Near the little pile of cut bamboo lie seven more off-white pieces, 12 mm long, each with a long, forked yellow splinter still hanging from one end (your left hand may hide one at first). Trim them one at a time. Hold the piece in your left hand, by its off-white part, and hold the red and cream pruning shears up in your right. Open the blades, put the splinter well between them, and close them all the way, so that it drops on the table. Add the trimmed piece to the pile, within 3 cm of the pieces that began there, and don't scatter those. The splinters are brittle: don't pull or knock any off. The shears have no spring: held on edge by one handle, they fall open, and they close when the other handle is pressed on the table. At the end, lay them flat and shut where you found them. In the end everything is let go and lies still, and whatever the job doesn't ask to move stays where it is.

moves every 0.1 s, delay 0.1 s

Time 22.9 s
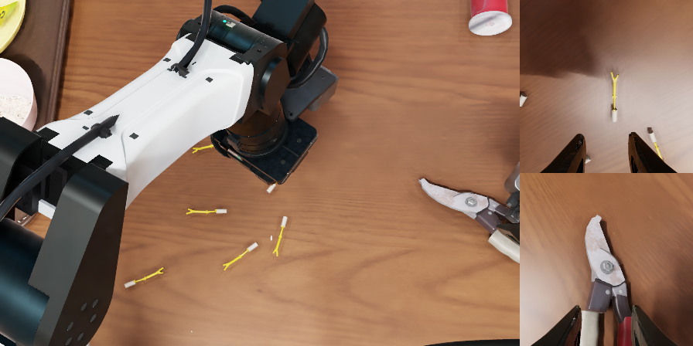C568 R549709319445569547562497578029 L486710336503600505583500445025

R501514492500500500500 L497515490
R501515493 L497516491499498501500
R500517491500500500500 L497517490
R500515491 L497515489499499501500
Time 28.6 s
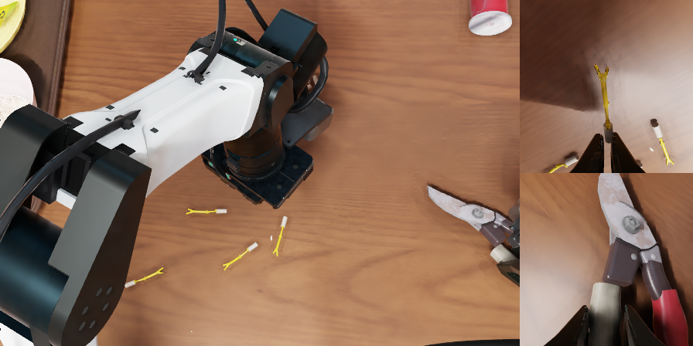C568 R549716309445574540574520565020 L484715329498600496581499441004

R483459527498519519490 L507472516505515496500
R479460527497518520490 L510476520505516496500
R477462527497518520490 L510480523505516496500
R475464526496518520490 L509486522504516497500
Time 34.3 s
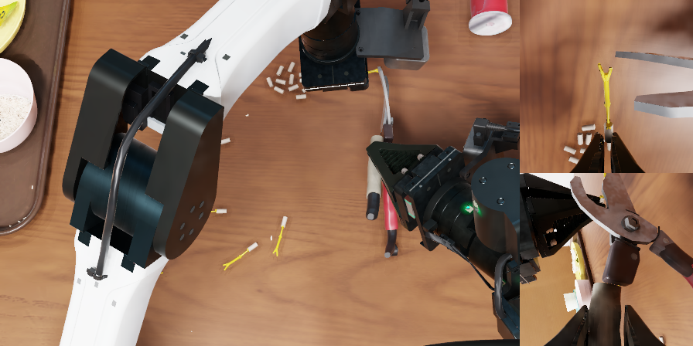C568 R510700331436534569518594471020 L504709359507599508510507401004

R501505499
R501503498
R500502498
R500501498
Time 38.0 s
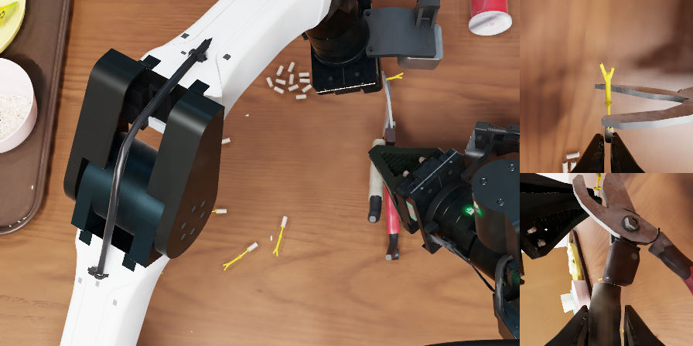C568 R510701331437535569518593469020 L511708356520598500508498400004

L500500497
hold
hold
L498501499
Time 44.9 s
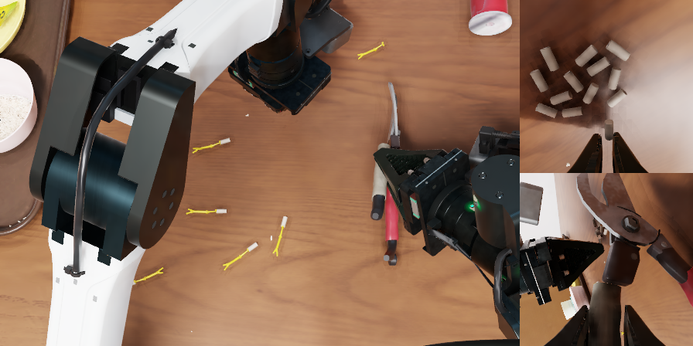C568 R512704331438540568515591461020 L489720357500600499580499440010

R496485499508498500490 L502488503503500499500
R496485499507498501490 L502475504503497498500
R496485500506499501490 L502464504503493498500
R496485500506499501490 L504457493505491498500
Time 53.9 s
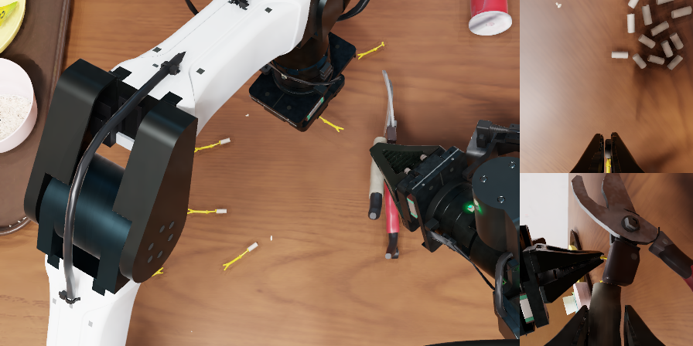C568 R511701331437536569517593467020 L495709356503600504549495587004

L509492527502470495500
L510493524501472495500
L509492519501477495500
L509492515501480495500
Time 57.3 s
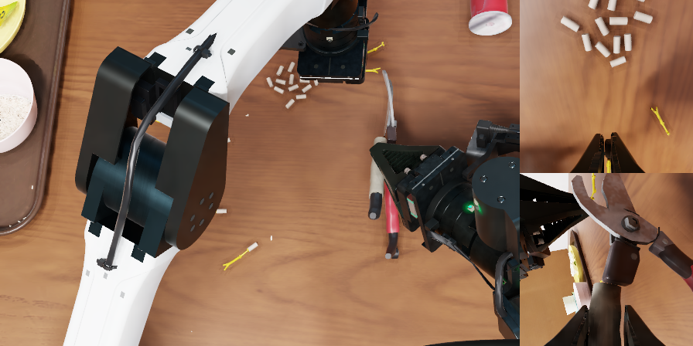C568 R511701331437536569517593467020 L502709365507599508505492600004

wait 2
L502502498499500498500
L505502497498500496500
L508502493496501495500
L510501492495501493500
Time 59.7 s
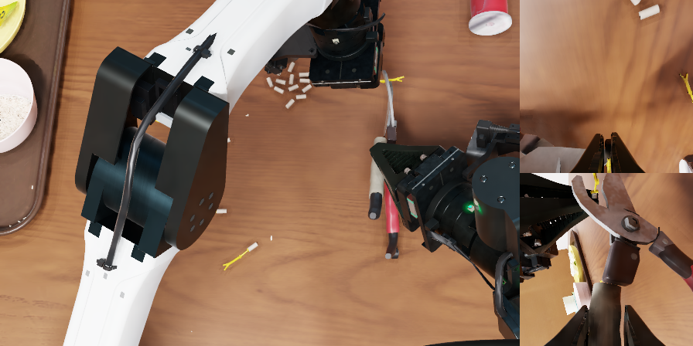C568 R511701331437536569517593467020 L509708361521598498506501600004

hold
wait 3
R501502499503498496490
R502505499506496492490
R503508500509494487490
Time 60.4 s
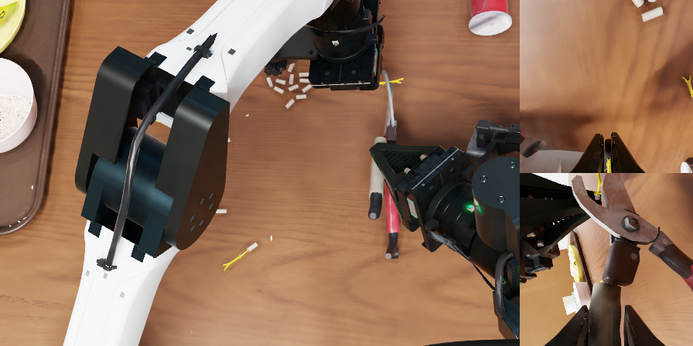C568 R511701331437536569518593469020 L509709360521598498506501600004

R504511500512493484490
R506512501514492481490
R508512502515491480490
R509511503516491478490
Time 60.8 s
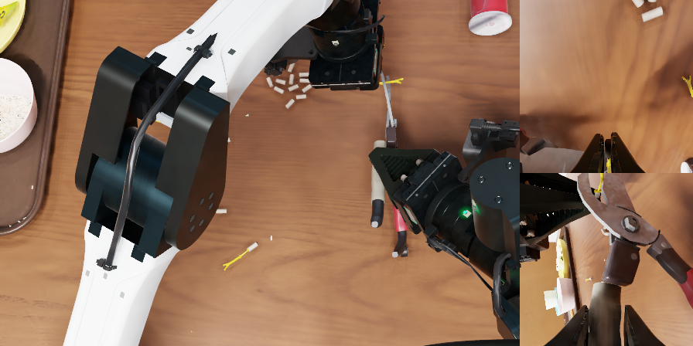C568 R512704331438538568534592480020 L509709361521598498506501600004

R510511503517491477490
R510514502513492479490
R511519501509493482490
R510521499506494484490
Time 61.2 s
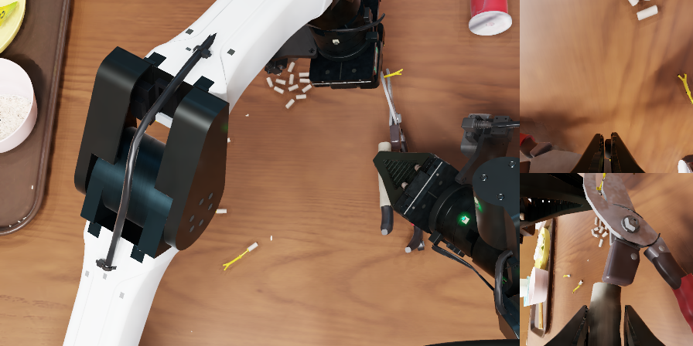C568 R514708332439541568552585494020 L509708361522598499506500600004

R508520498504494486490
R505516498504495488490
R505512499503496491490
R505512499502497492490
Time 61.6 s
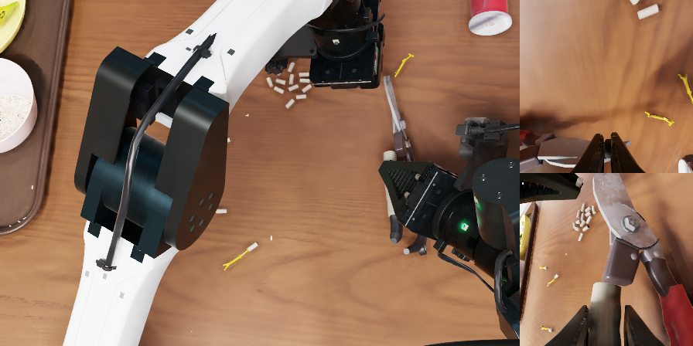C568 R516712331441546566561579500020 L509708361522598499506500600004

R504511498502497493490
R505513498502497492490
R505515497501497492490
R505514497500497493490
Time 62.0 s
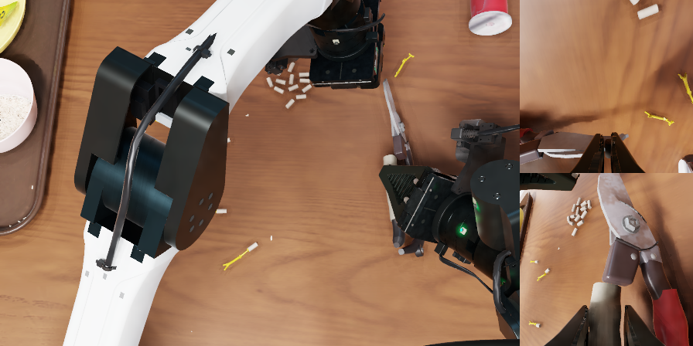C568 R516714331441547565565576504020 L509708361522598499506500600004

R505511498500498495490
R504510498499499496490
R505510498498500496490
R505510498498500497490
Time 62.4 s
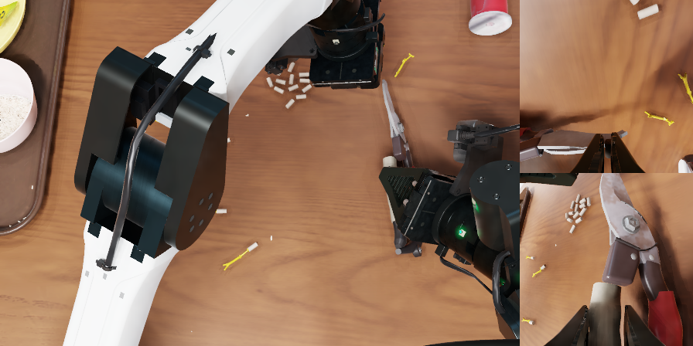C568 R516714331441547565566575506020 L509708361522598499506500600004

R505510498498500497490
R505510498498500497490
R504510497497501498490
R504509497497501498490
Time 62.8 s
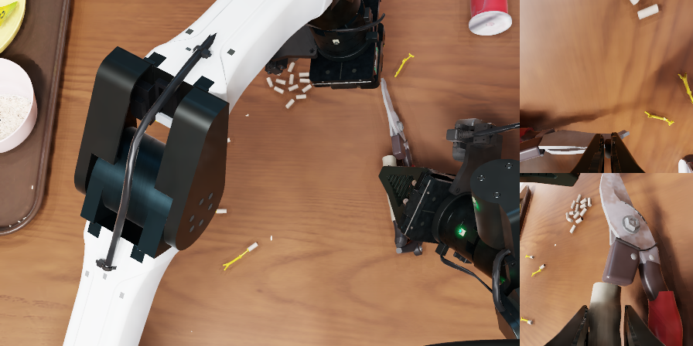C568 R517714331441547565567574508020 L509708361522598499506500600004

R504509496497501498490
R504509496497501498490
R500503496496502502490 L493500501500501501500
R496496496495503506490 L486499502500502501500
R495490497494505510490 L475498506501506504500
R495483499494506513490 L465496512503508505500
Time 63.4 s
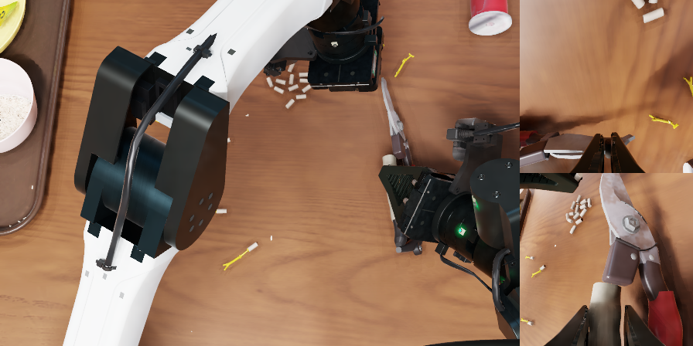C568 R516714331441547566565575505020 L507709360520598496508502600004

R495480500495506513490 L458496521505509506500
R494476501497505513490 L456497526505509506500
R493473502499504513490 L456498529506510506500
R493473502502503511490 L470499527506508504500
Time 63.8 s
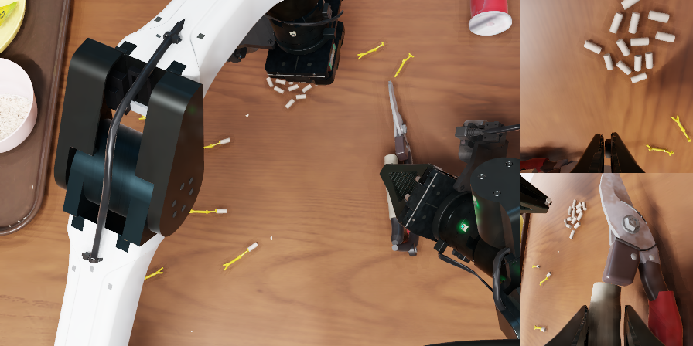C568 R516713331441547566559581495020 L494708365516599497515501599004

R492472502500504513490 L469509525504509506500
R491472501497505516490 L466517524502510507500
R490472500497506517490 L465520524502509507500
R489472500495506519490 L472526519502510508500
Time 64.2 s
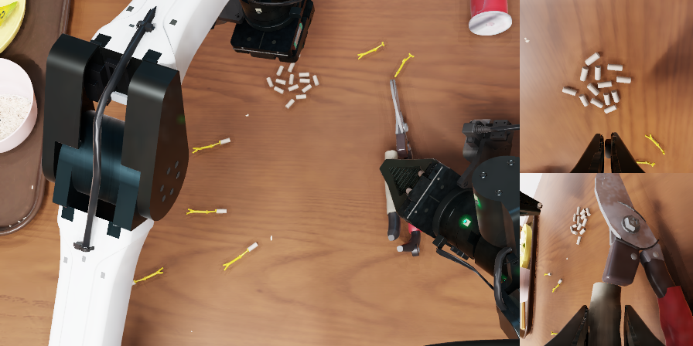C568 R515711331441545567550585487020 L486709372512599499523499597004

R489471499493507521490 L482530513502511509500
R490469499492508522490 L490531509502512510500
R489468499492508523490 L493530507502513510500
R489470499491508523490 L494528503500510509500
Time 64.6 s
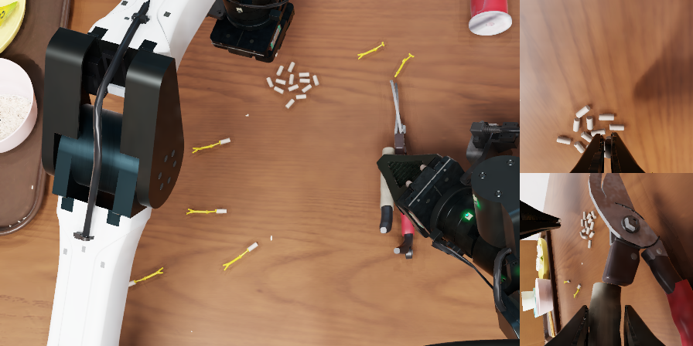C568 R513708331440542568534590474020 L481714375506600501531497595004

R490472498491508522490 L496527500499507507500
R491472498491507522490 L497525500499504505500
R492471499492507521490 L496523500498502504500
R493475499496505516490 L497520499498501504500
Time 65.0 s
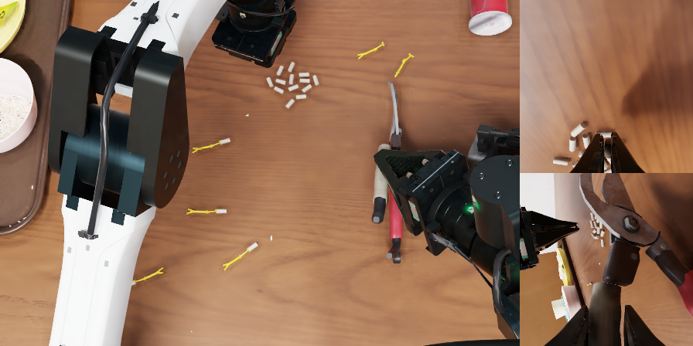C568 R512704331439540568516591461020 L481716375503600501536497593004

R493478498499502512490 L497519499498501504500
R494481498503499506490 L497517500498501503500
R494482498507497502490 L498517500498501503500
R495483498509496499490 L498517500499501503507
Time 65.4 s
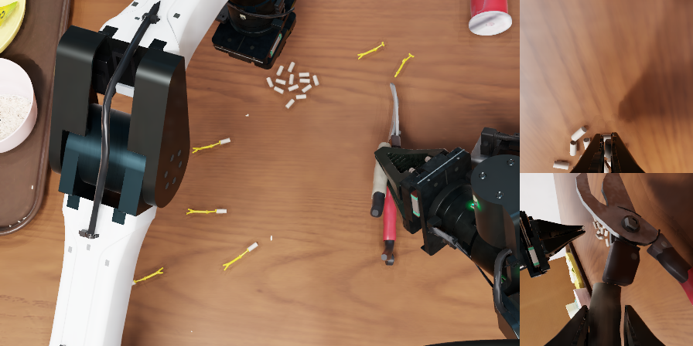C568 R512704331439539568510590457020 L481717375503600501536498593004

R495484498510496497490 L498516500499501503507
R495485498511495497490 L499506502501501502500
R495486498510495497490 L500494503502501501500
R495486498509496498490 L500480503503498500500
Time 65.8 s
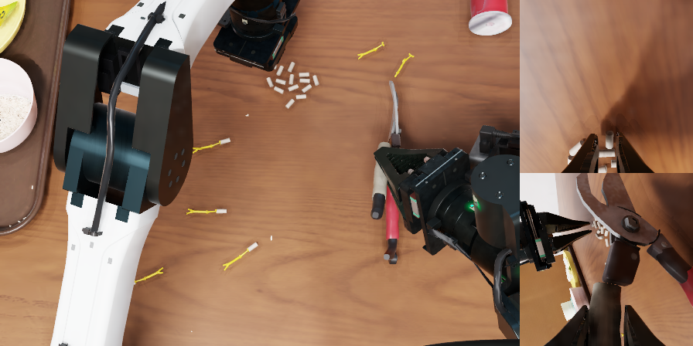C568 R512704331439539568515591461020 L481720375501600501537499593010

R495486498508497499490 L500468503503496500500
R495486498506497500490 L499461492504493499500
R495486498506498501490 L499457485507491498500
R495486498506498502490 L499459482507491498500
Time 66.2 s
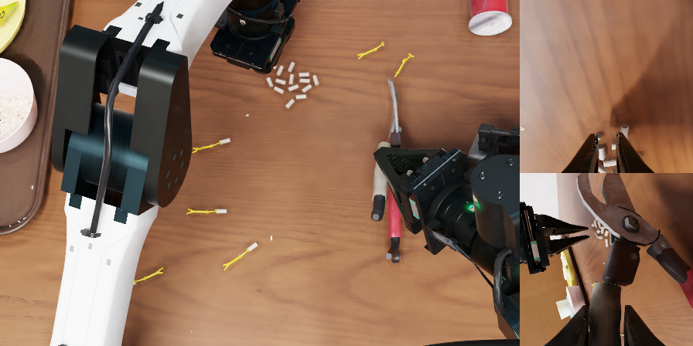C568 R512704331439540568518591463020 L479716370500600498533502594010

R496486498505498502490 L498465477507491498505
R497488499504499502490 L496475471506490498505
R498491500 L495481468504491499500
R499496500 L495480467504490498506
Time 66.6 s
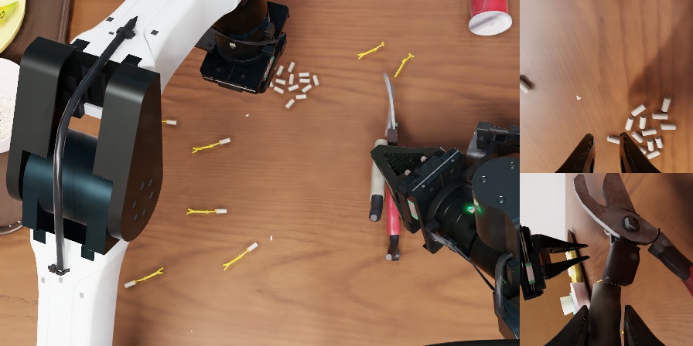C568 R511701331437536569517593468020 L477711360500600500527500596014

L495479466505490498506
L495480469505490498500
L496481469505490498500
L496483466505490498500
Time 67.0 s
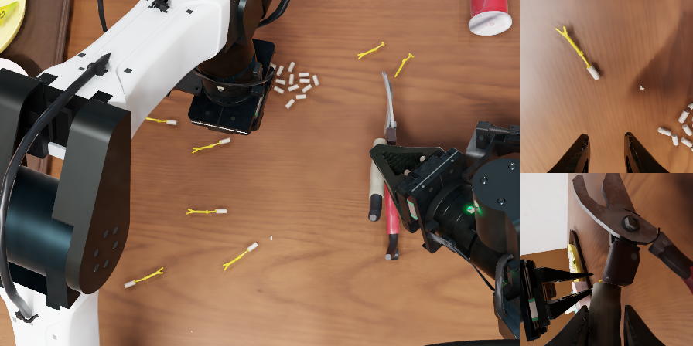C568 R511701331437535569517593468020 L474709348501600502519498598020

L496484468504490498500
L496489470504490498500
L496495473505490498500
L496499472504491498500
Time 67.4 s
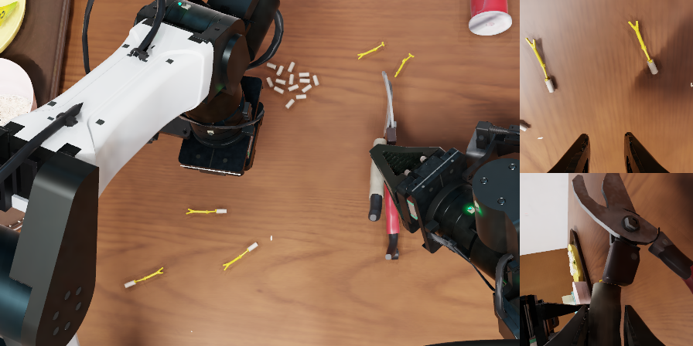C568 R511701331437535569517593468020 L472708336501600503512497599020

L497496482504492498500
L499499491504492498500
L500503497504492498500
L500505497503493498500
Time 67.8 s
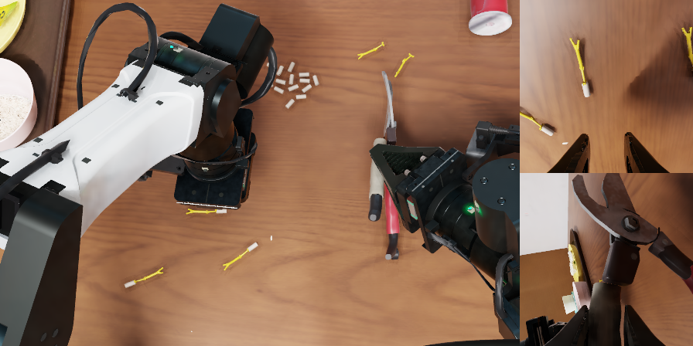C568 R511701331437535569517593468020 L471711331502600504506496600020

L500504498503493499500
L501501499503494499500
L501501500503494499500
L500502501502494498500
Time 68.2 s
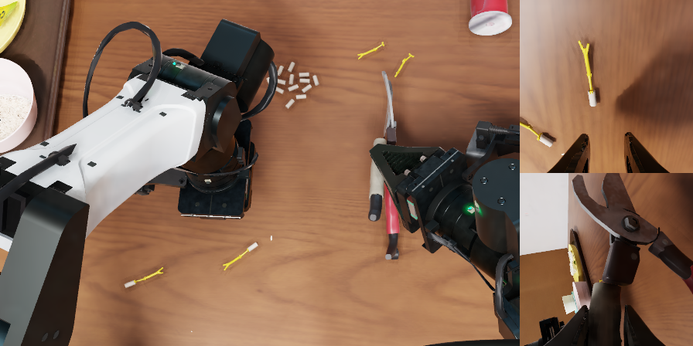C568 R511701331437535569517593468020 L471714330502600505502495600020

L500503501502493498500
L500505501502493498500
L500503500501494499500
L499501499500495499500
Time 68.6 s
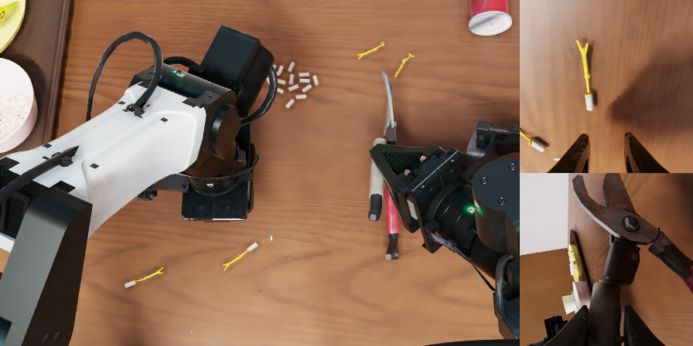C568 R511701331437535569517593468020 L471716330503600507497493600020

L500500500500496499500
L500500500500497499500
hold
L498504498499497500500
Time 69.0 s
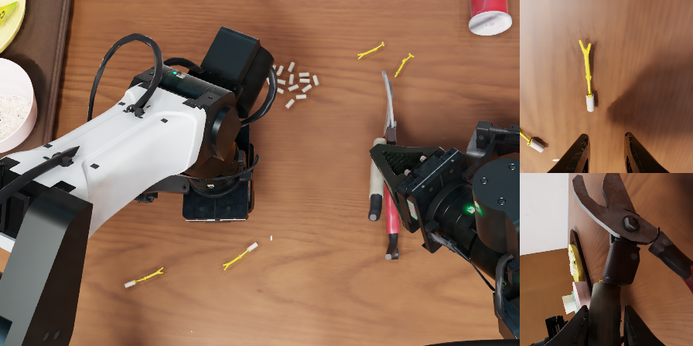C568 R511701331437535569517593468020 L471716330503600507496493600020

L496508497497496501500
L497508497497497501500
L497507497497497501500
L496506497498497501500
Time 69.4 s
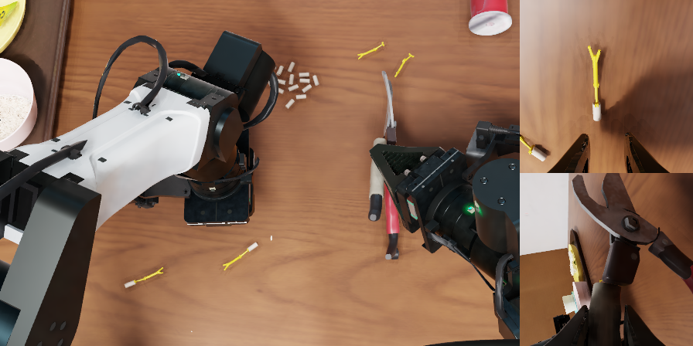C568 R511701331437535569517593468020 L470718329501600504494496600020

L496506498498497501500
L497507497498498501500
L497507498498498501500
L497507497497498501500
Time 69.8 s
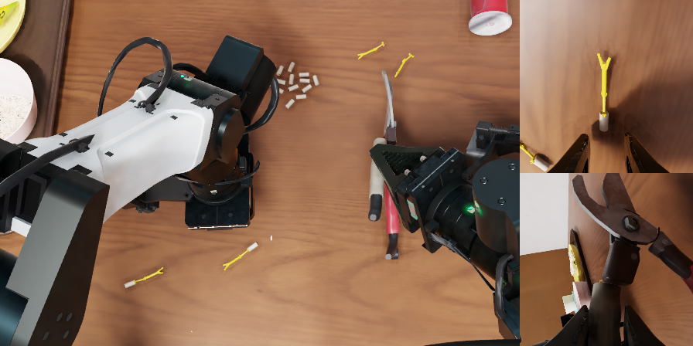C568 R511701331437535569517593468020 L469720328500600502493498600020

L497507497497499501500
L498504499
L498503499
L498503499
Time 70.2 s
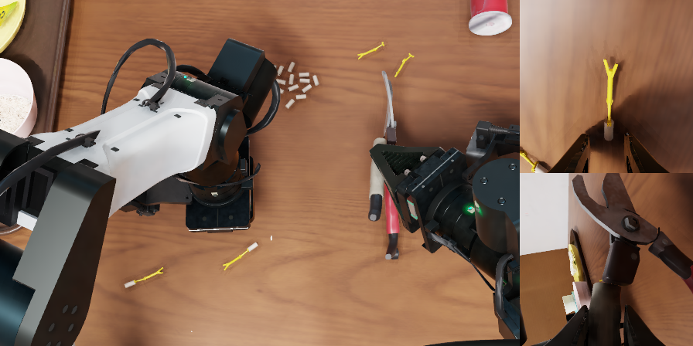C568 R511701331437535569517593468020 L469721328500600501492499600020

L498503499
L498503499
L498503499
L498503499
L498503499
L498503499
L498503499
L498503499499499500486
L498503499499499500486
L498503498498499500495
L498503497
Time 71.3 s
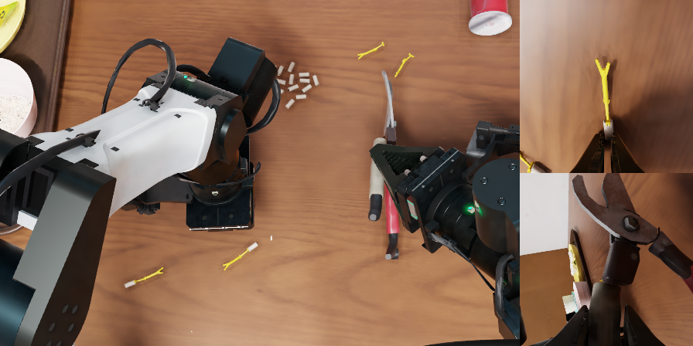C568 R511701331437535569517593468020 L469721328500600501492499600004

L498503498
L498502499
L498495499
L498489499
L499478500
L502467507
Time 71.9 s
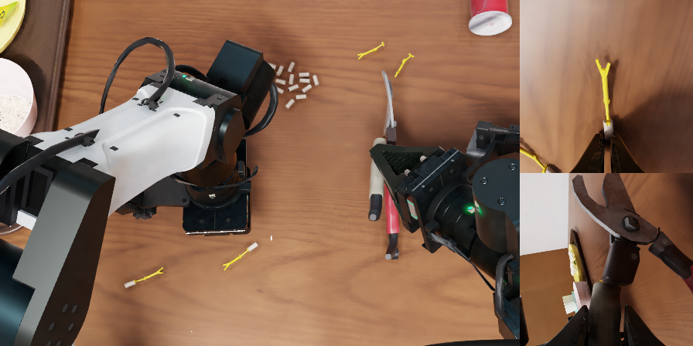C568 R511701331437535569517593468020 L467721324497600495492505600004

L505458514506500497500
L507452518509500496500
L507461518509523495500
L506472517507546494500
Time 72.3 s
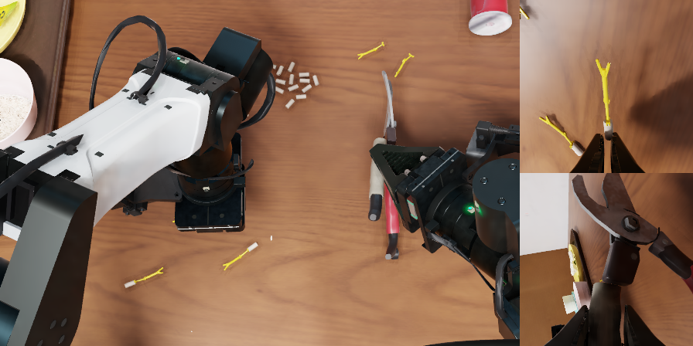C568 R511701331437535569517593468020 L467712325497600494495506600004

L505481513505565494500
L505483512505574494500
L505483512505579494500
L504483512505581494500
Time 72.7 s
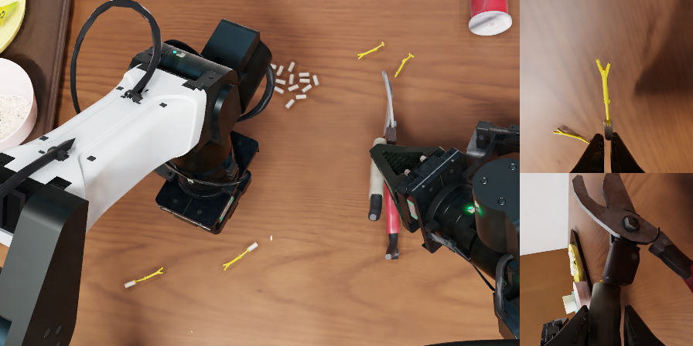C568 R511701331437535569517593468020 L469712325497600494556507583004

L504483512505583494500
L504483512505583494500
L504483512505584494500
L504483512505584494500
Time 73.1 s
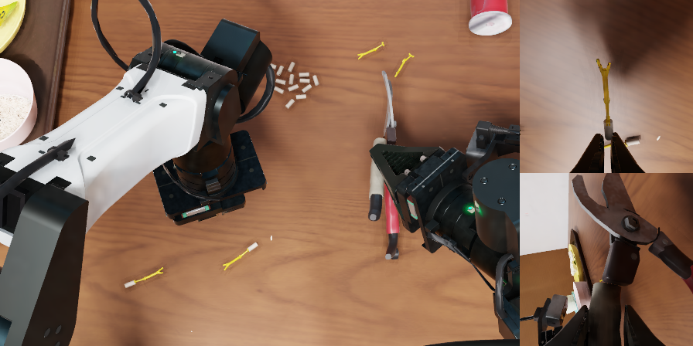C568 R511701331437535569517593468020 L471712324498600493598504518004

L504483512505584494500
L504483513505584494500
L512483525507568494500
L520483538508552494500
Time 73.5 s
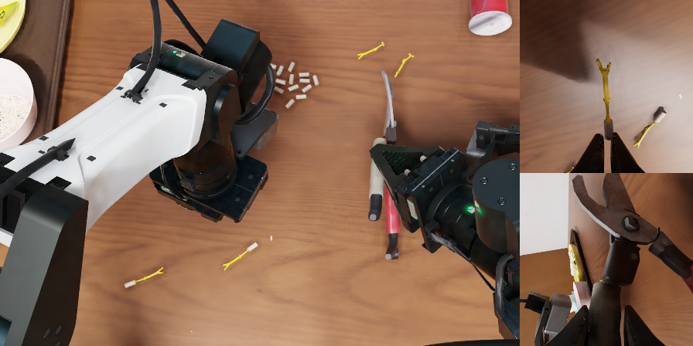C568 R511701331437535569517593468020 L472711323497600493583498444004

L526484547508538495500
L529488545507530496500
L527489541506524496500
L530488540507522496500
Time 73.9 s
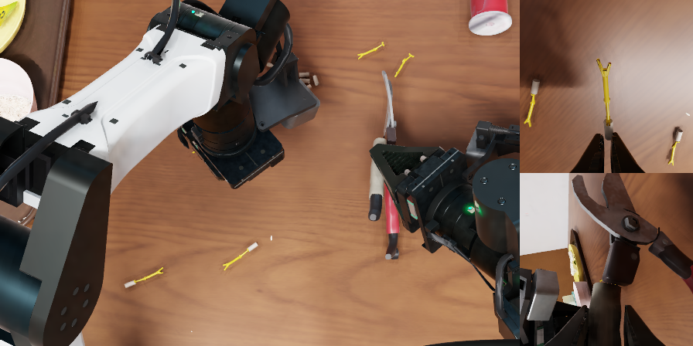C568 R511701331437535569517593468020 L479710336499600498562499422004

L532487541507521496500
L531487538506520496500
L531487539506520496500
L532488539506520496500
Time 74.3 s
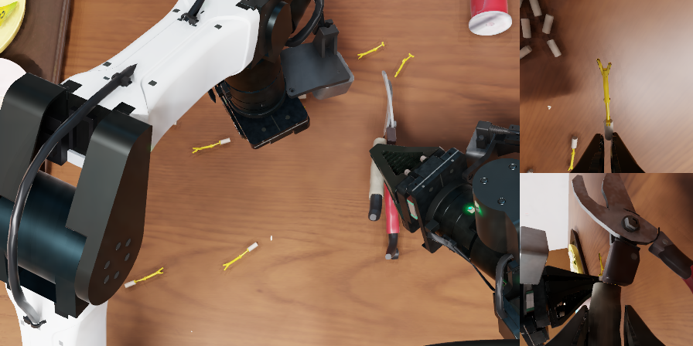C568 R511701331437535569517593468020 L486710346500600500547500412004

L533488538507520496500
L525488525506515496500
L524487520506515496500
L524487519506516496500
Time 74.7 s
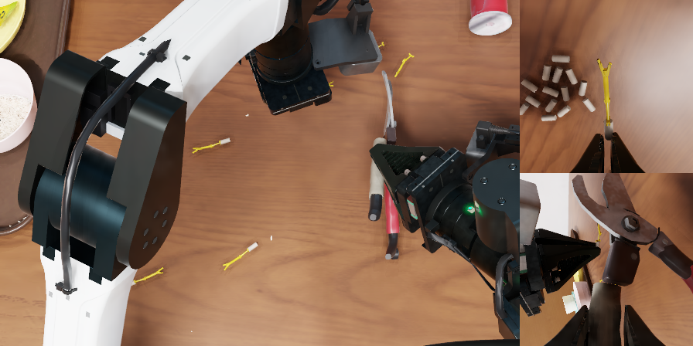C568 R511701331437535569517593468020 L492711354501600502535501406004

L526488519506517496500
L523489515505515496500
L522489512505514496500
L521488509505513496500
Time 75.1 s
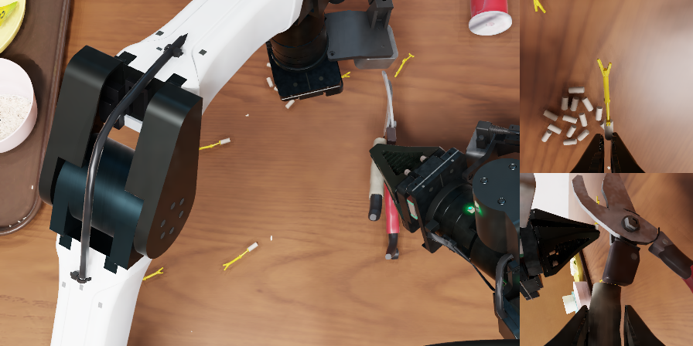C568 R511701331437535569517593468020 L496711358503600505523504403004

L521488508504513497500
L521488507504512497500
L521489507504510496500
L520489506504507496500
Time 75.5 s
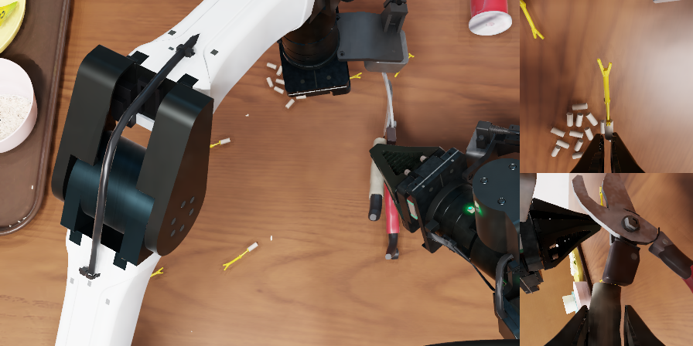C568 R511701331437535569517593468020 L499712358503600505514505401004

L518489507504505496500
L516488506504504496500
L514488506503503496500
L513487506504503496500
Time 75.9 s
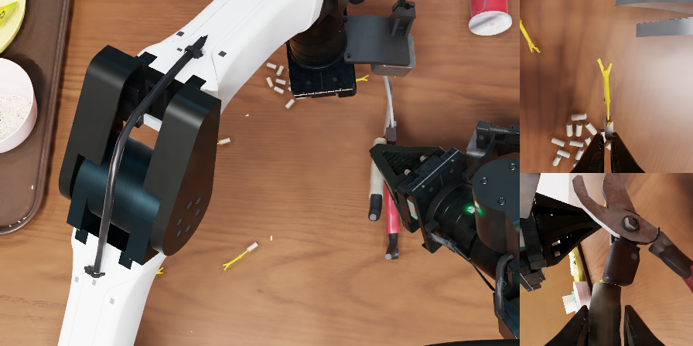C568 R511701331437535569517593468020 L500712358503600505512505401004

L513487506504503496500
L512487505503503496500
L511488505503503496500
L507491504502502497500
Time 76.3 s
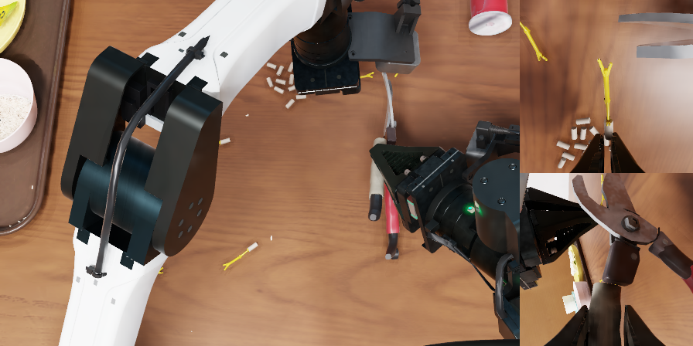C568 R511701331437535569517593468020 L503710359505600507510506401004

L503495501
L502495502
L501496501
L501496501
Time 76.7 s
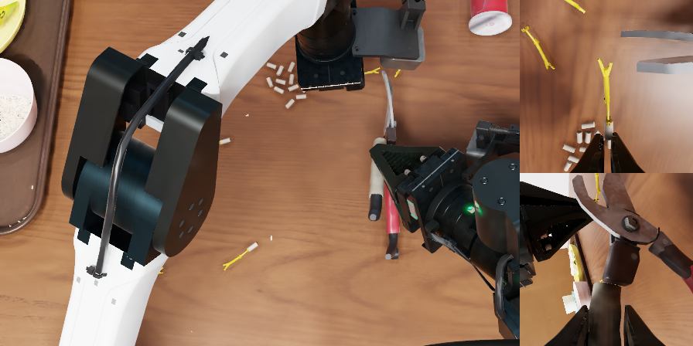C568 R511701331437535569517593468020 L504710360507600507509506401004

L500498500
L500498500
L500498500
L500498500
L500498500
L500498500
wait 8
L502498499500500499500
L505497497499500497500
L509497495497501494500
L512497494497501492500
